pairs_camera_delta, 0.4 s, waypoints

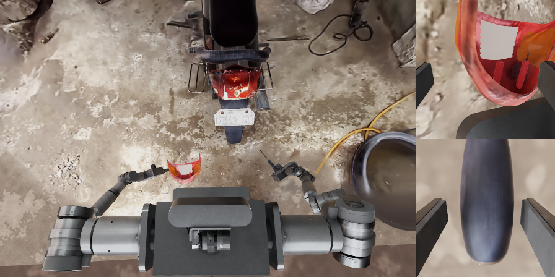R 458 219 1667, -10 15 98, 83 -54 16, 46. L -275 206 1570, 56 -3 83, 78 -33 -54, 64. Camera 1682, -1 -31 -95

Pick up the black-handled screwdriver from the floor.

R: position x=+0 y=+0 z=+1 rotation rx=+0.0 ry=+0.0 rz=-0.1 grip=-2 | L: position x=-3 y=+0 z=-4 rotation rx=+0.0 ry=-0.1 rz=-0.2 grip=-2
